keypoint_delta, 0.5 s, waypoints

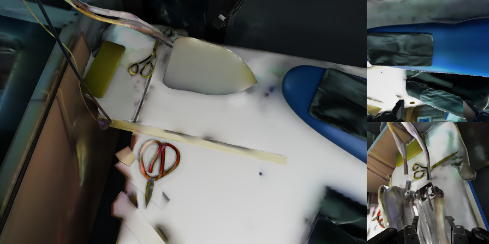R 119 741 626, -51 73 -45, 33 65 68, 42. L 609 426 333, -22 88 -42, 89 0 -46, 88. Camera 862, 3 91 41, 100 -3 0

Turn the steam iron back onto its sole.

R509538509505499495489492495
